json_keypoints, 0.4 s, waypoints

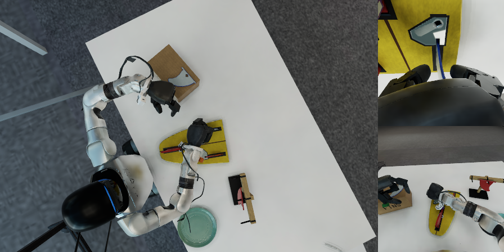R 381 56 62, 55 -7 -83, 21 98 5, 27, tips -23 63 122, -23 105 122, -53 48 55. L 256 180 201, -27 -68 -68, 71 -62 34, 40, tips 27 56 122, 30 113 119, 58 47 55. Camera 298 64 1049, 2 4 -100, 92 -40 0
{"right": {"points": [314.7, 65.1, 161.6, 375.6, 33.3, 60.5, 385.5, 79.5, 63.0], "thumb": [-23.2, 63.5, 121.8], "index": [-23.2, 105.0, 122.2], "middle": [-53.4, 47.6, 54.9]}, "left": {"points": [288.3, 261.8, 282.4, 276.9, 161.1, 211.3, 234.2, 198.6, 190.7], "thumb": [26.6, 56.3, 121.9], "index": [30.1, 112.7, 119.0], "middle": [58.0, 47.0, 55.3]}}

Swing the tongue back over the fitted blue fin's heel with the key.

{"right": {"points": [308.4, 66.4, 171.4, 368.8, 29.6, 70.5, 380.5, 84.3, 73.0], "thumb": [-23.5, 62.2, 122.0], "index": [-23.4, 105.5, 122.3], "middle": [-53.4, 47.6, 54.8]}, "left": {"points": [287.9, 261.9, 282.4, 279.1, 159.6, 212.0, 232.1, 200.7, 189.5], "thumb": [26.4, 57.1, 121.8], "index": [29.7, 111.1, 118.8]}}
